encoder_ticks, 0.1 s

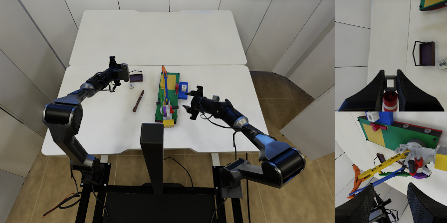R joints 29 71 -44 26 21 99, 284 -105 234, 58 49 -65, -79 17 -59, 45. L joints -7 96 -59 58 -12 24, 484 219 217, 84 -27 -46, -50 -10 -86, 15. Camera -198 -17 968, 50 0 -87, 3 -100 2
2377,2856,1547,2341,2284,3174,45,1971,3146,1372,2710,1909,2320,15

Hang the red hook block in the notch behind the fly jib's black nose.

2383,2870,1505,2528,2354,3216,38,1951,3091,1411,2764,1803,2456,0
